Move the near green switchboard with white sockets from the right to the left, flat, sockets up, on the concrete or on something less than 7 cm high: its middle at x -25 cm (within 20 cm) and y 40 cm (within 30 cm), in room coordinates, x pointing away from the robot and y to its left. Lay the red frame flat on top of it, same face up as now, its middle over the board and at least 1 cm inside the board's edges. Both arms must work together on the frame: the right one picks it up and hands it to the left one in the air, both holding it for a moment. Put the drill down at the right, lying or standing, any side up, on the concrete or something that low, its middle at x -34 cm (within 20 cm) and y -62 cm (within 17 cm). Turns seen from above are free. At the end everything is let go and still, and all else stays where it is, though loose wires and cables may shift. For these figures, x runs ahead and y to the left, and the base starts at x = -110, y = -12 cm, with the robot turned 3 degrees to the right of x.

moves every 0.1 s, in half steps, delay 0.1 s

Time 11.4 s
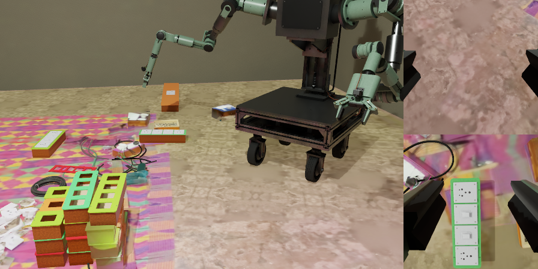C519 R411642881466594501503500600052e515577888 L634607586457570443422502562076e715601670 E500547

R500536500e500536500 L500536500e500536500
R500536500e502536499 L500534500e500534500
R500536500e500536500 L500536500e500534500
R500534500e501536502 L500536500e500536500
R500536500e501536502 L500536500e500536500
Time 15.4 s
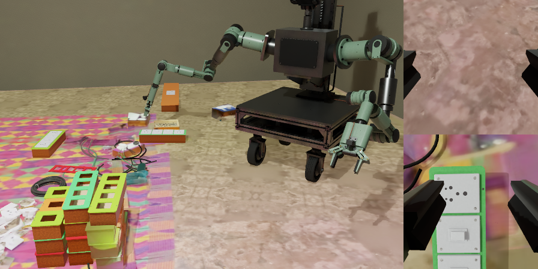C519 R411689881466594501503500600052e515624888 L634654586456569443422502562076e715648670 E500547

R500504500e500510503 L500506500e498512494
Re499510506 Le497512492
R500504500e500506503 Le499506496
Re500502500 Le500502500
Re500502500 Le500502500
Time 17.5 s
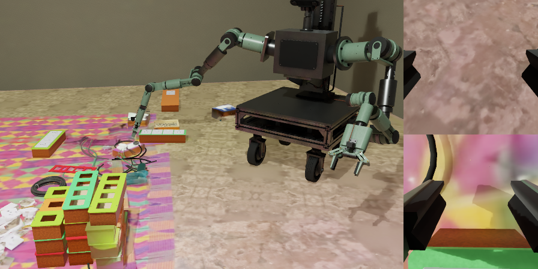C519 R390723873465594500501500600052e497628870 L634656586457570443422502562076e715649670 E500547

R554508499
R564502502
R570506503
R564508502
R556506501
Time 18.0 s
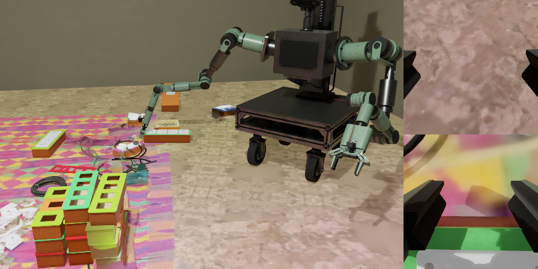C519 R403724873464593500501500600052e510634873 L635656586457570443421502562076e715649670 E500547

R528480501
R502454503
R496426505502490499500
R502410509503480498500
R529438518505462496500
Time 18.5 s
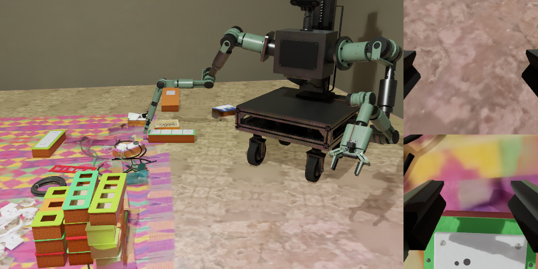C519 R409714873466594499496500600052e516632879 L635656586457570443421502562076e715649670 E500547

R554472525504444495500
R568492531505440494506
R571500531505440494506
R573502530505440494510
R571502531505440494507
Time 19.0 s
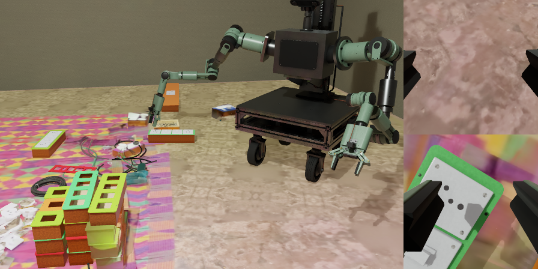C519 R422706879473595487445496583056e522623894 L635656586457570443421502562076e716649670 E500547

R573502530505440494509
R572500529505440494507
R570500530505440494509
R570502530505440494507
R567502529506444495508
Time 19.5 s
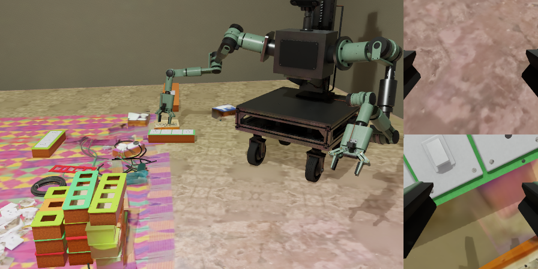C519 R442707886489597481408497538067e528615903 L635656586457570443421502562076e716649670 E500547

R562500526506448495506
R547500520504460495506
R534502515502472496500
R516500508502486499500
R505500504
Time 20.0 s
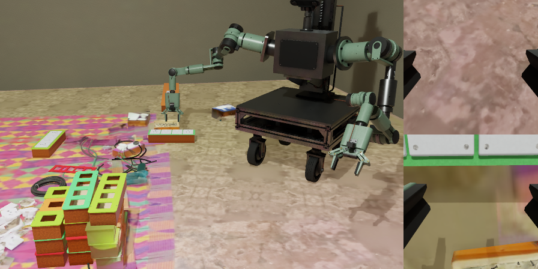C519 R454707891499598482400499501073e531609907 L635656586457570443421502562076e715649670 E500547

hold
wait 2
R499526498
R498552497
R496578495
R496594495500502500500
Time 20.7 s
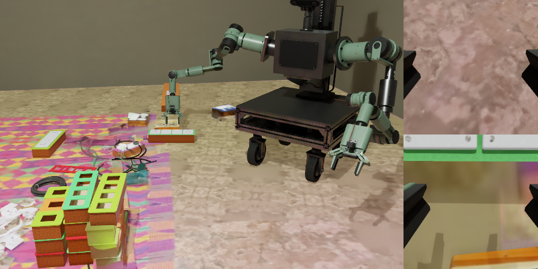C519 R454714892499599483400499500073e530612905 L635656586457570443421502562076e715649670 E500547

R497574480
R498550467
R502524453500498500500
R507508440500494500500
R516502415500486500500
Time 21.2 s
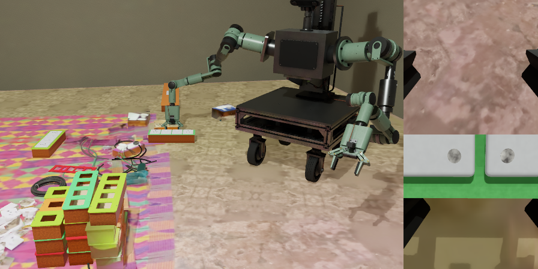C519 R454728885499599484400499500073e528620898 L635656586457570443421502562076e715649670 E500547

R524502392499482498500
R526502379499482498500
R528500375500482500500
R532500373500482500500
R531502376500482500500
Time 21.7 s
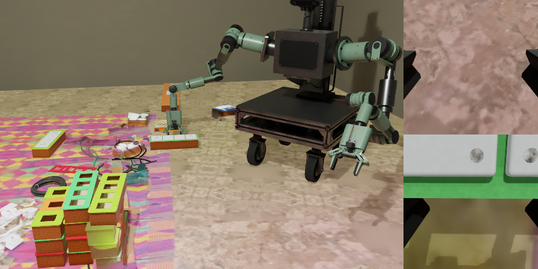C519 R461728856502599484401500486074e530626893 L634656586457570443422502562076e715649670 E500547

R534502376498486501500
R534500376498486501500
R536500375500488500500
R536500375500488500500
R536500375498490501500
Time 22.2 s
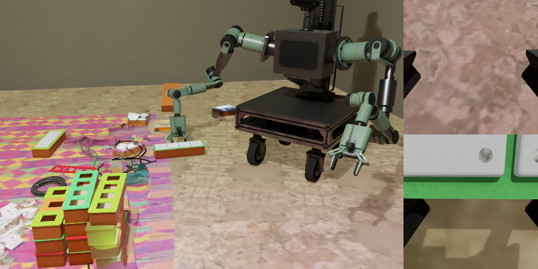C519 R470728824504599484403500474074e528635882 L634656586457570443422502562076e715649670 E500547

R537500377498492501500
R537502377
R538500375500500500500
R538500375499504498500
R540500374496502498500
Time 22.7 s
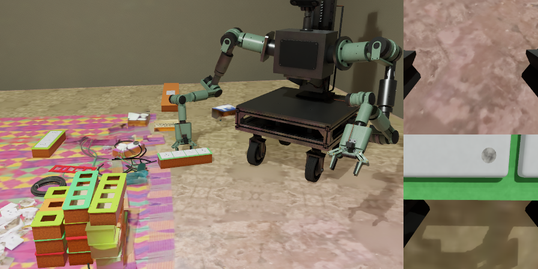C519 R480728792505599484404500472074e527645863 L634656586457570443422502562076e715649670 E500547

R540500374492502499500
R539498373489504498500
R537498374488504497500
R536500372488504497500
R534500373486506495500
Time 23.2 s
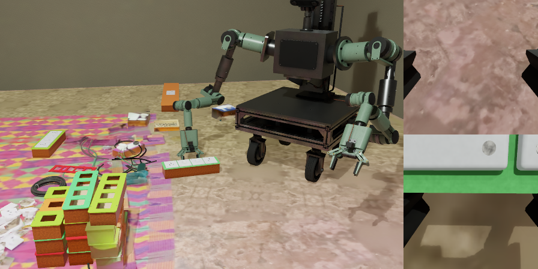C519 R489728759506597476403500475074e529652842 L634656586457570443422502562076e715649670 E500547

R534498373485504497500
R534498373486506498500
R533498372486506498500
R533498372485506497500
R532498373485506497500
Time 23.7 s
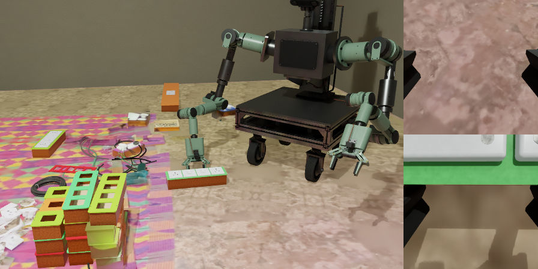C519 R498728726507593463402500481074e534653822 L634656586457570443422502562076e715649670 E500547

R530496371486506498500
R530496371486504498500
R530498371486504498500
R529498373486504498500
R528496371483502498500e490478427
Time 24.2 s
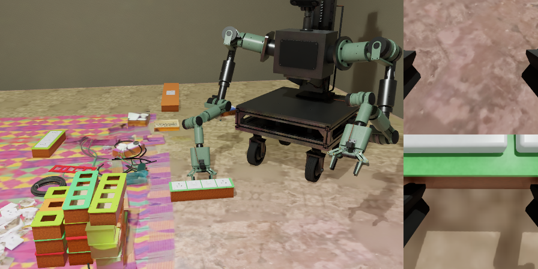C519 R505728693507587452401500486074e537650802 L634656586457570443422502562076e715649670 E500547

R528496371483500498500e484472427
R526494372486500498500
R527494371484500499500
R528494378483500498500
R528494385485500497500
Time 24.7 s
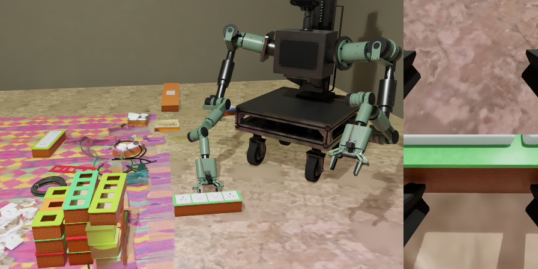C519 R513728660508579440401500486074e534642782 L634656586457570443422502562076e715649670 E500547

R522492413489500498500
R514492439492502499500
R506496468
R502496489
hold
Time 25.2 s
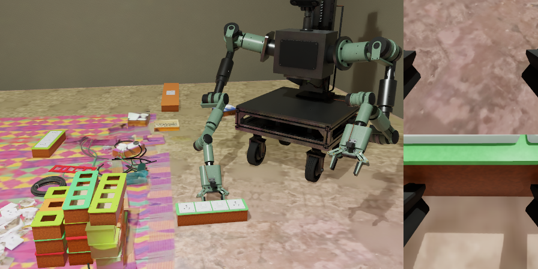C519 R518728644509575434401500486074e531632768 L634656586457570443422502562076e715649670 E500547

hold
R498480514
R496460528
R485444556504502499500
R478432580508508497500
R457442595512518493500
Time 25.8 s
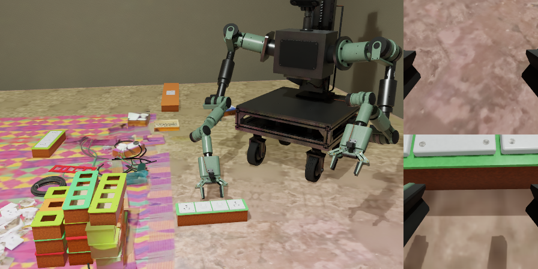C519 R515716651509575434401502489074e535640777 L634656586457570443422502562076e715649670 E500547

R444460608522526489500
R433466611523530487495e478518544
R429464609523532487495e469514539
R429466609523530487493
R431466608523530487500
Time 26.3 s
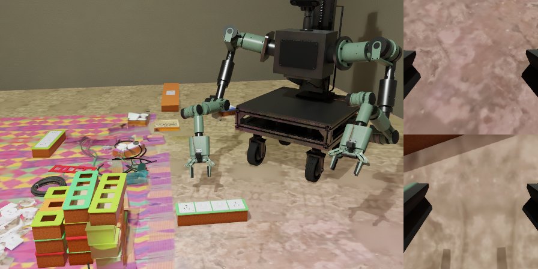C519 R501704678503585448402514516070e533646790 L634656586457570443422502562076e715649670 E500547

R429466609523532487500
R431468608520534487500
R429470609519534488495
R430472610519532488495
R428474610517534490494
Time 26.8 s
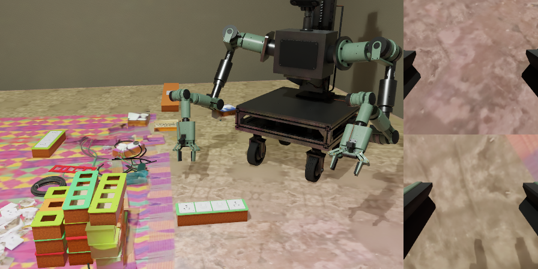C519 R483696707502594465414519548065e524645794 L634656586457570443422502562076e715649670 E500547

R428476610516534491500
R429482612514534492500
R429484612512536493500
R429488612512536493494
R427490613511534494494
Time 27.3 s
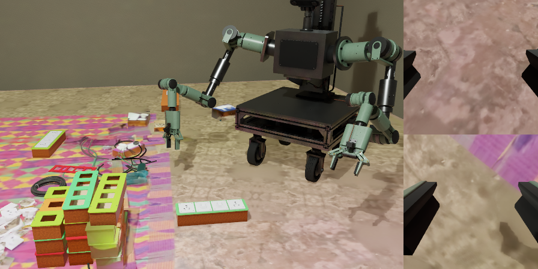C519 R464691736501598478436518575060e514644801 L634656586457570443422502562076e715649670 E500547

R427492613509534496494
R428494614509536496500
R430494613508536497500
R429496612508536497500
R427496613508536497495
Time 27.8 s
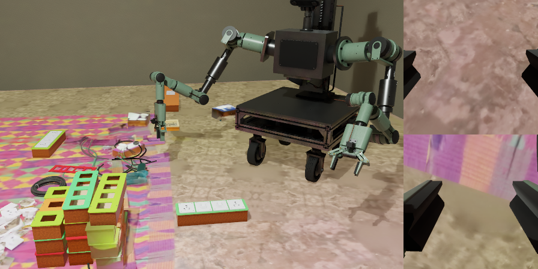C519 R445689765499599486465513593054e504642812 L634656586457570443422502562076e715649670 E500547

R428496614508536497495
R428496614508536497494
R430496613508536497500
R430494613508536497500
R428494614508536497500
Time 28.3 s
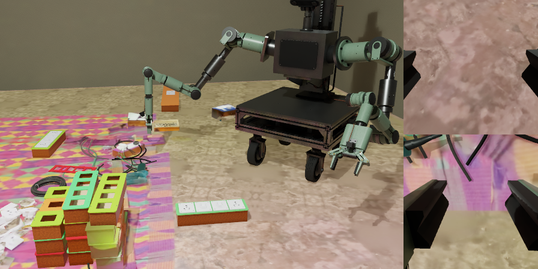C519 R426688795499600493498507600048e493637823 L634656586457570443422502562076e715649670 E500547

R432494606508532497500
R438496597508530497500
R454496572504524499495
R466496551503516500495
R484498525503508500500
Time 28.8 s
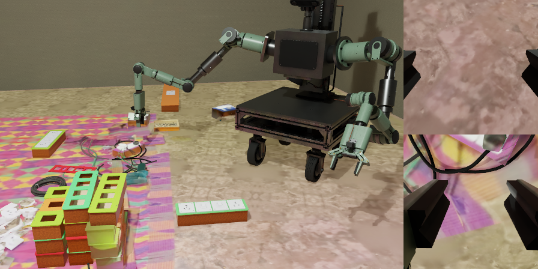C519 R411687819500600499524501597044e483629831 L634656586457570443422502562076e715649670 E500547

R496500508
Re497498510
hold
hold
hold
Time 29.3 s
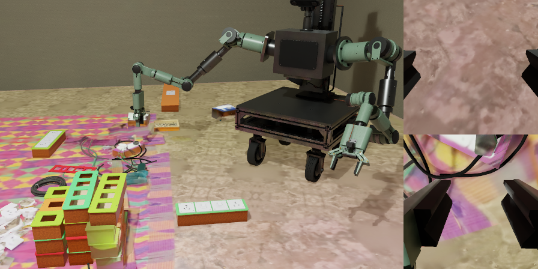C519 R410687821500600500527500596042e481628833 L634656586457570443422502562076e715649670 E500547

hold
B504496501
B508493502
B511490504
B514487504
B514487505
B515486505
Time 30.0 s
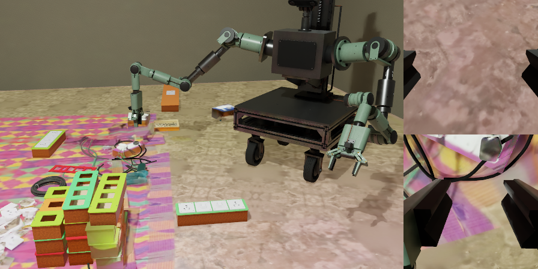C519 R407687819500600500526500596042e478628831 L632656585457570443421502562076e713649669 E500547

B515486505
B515486505
B515486504
B515487504
B515487505
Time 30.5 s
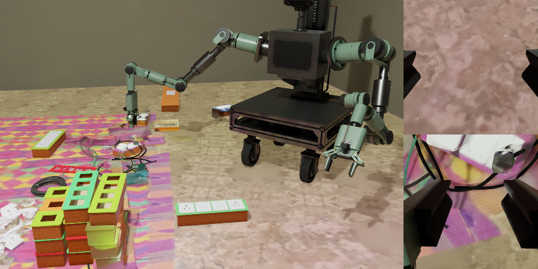C519 R400687815500600500525500597042e472628828 L628656583458570443421502561076e708649668 E500547

B514487505
B514486505
B514486505
B515486505
B515486505
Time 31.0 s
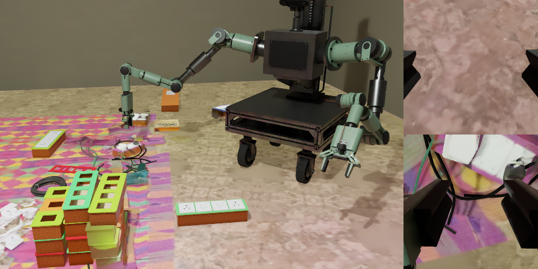C519 R394687811500600500524500597042e465628825 L624656582459570442420502560076e703649667 E500547

B515487505
B515487505
B515487505
B515487505
B515486505
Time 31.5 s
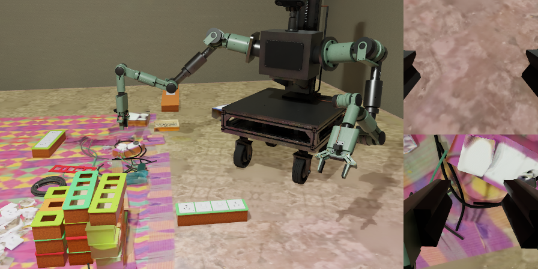C519 R388687807500600500523500597042e459628821 L620656580459570442419502559076e698649666 E500547

B515486505
B515486505
B515486505
B514487505
B514487505
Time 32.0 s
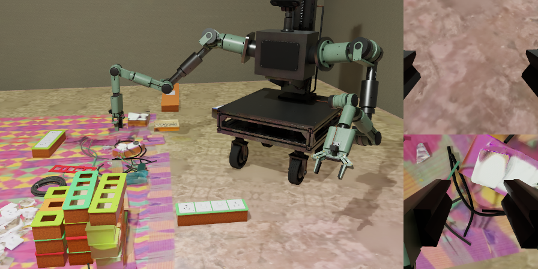C519 R381687802500600500522500598042e452628817 L617656578460570441419502558076e693649665 E500547

B514487504
B514487504
B515486505
B515486505
B515486505
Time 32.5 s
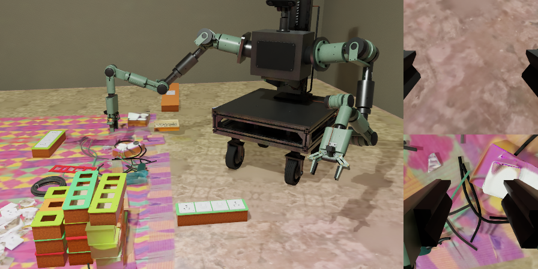C519 R375687798500600500521500598042e446628814 L613656576460570441418502557076e689649664 E500547

B515486505
B515487505
B515487505
B515487505
B515487505
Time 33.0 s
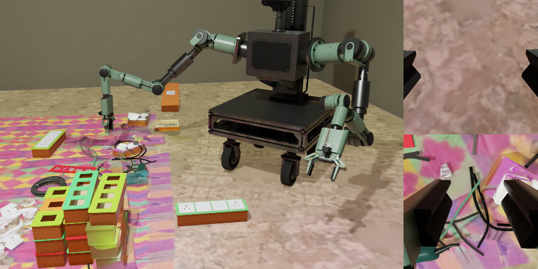C519 R369687793500600500520500598042e439628810 L609656574461570440417502556076e684649663 E500547

B515487505
B515487505
B515487505
B515487505
B515487505
